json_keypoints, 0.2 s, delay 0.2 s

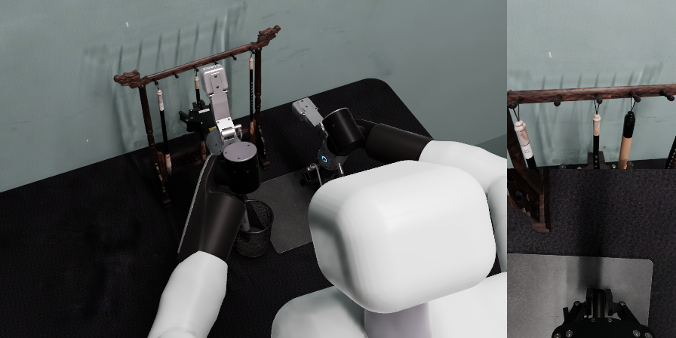R 580 -205 19, 35 3 -94, 9 -100 0, 17. L 688 25 240, 97 1 -26, 1 -100 0, 7. Camera -249 264 1179, 60 -23 -76, -36 -93 -1
{"right": {"points": [538.9, -208.6, 131.4, 578.6, -186.8, 18.8, 582.0, -223.4, 18.9]}, "left": {"points": [572.1, 23.7, 270.9, 688.3, 11.4, 240.3, 688.0, 38.3, 240.3]}}

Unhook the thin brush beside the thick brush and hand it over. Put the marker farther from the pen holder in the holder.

{"right": {"points": [534.1, -207.9, 138.5, 578.1, -193.9, 27.3, 580.0, -213.9, 27.4]}, "left": {"points": [572.1, 23.6, 273.3, 688.2, 14.6, 242.6, 688.0, 34.6, 242.5]}}
